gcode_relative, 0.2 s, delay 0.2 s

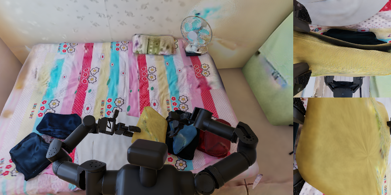R 406 -113 147, 1 63 -78, 100 -1 0, 82. L 353 72 183, -2 -89 -45, 0 -45 89, 59. Camera -110 10 1296, 57 1 -82, 2 -100 1

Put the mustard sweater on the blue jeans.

T1 G91 G1 X3.5 Y-27.4 Z-0.5 A0.0 B0.0 C0.0 S82.1
T2 G91 G1 X3.7 Y-27.5 Z-0.5 A0.0 B0.0 C0.0 S23.2
